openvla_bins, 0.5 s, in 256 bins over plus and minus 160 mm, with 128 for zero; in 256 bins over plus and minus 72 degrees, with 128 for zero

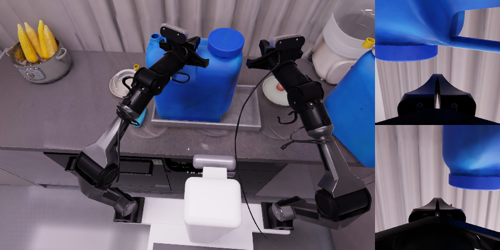R 231 -244 650, -25 -78 58, -97 22 -13, 0. L 27 -257 657, 56 -67 49, -83 -47 30, 0. Camera 857, -1 -52 -85

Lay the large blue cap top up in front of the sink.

122 126 131 128 127 126 0 125 128 131 128 128 128 0
